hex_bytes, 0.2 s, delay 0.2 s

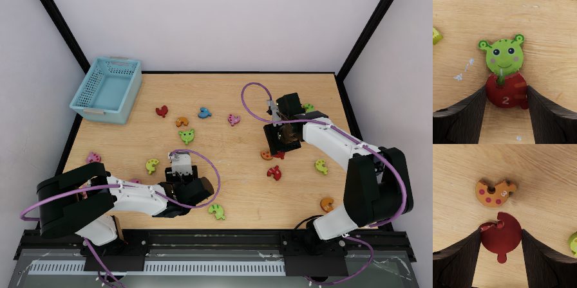R 221 769 423, -9 93 36, 96 -1 26, 49. L -111 822 338, -7 53 85, 100 0 8, 49. Camera 849, 0 86 50, 100 0 0

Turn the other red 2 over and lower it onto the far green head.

8008008008008008009737FD8077FE7FC7FE8188FA
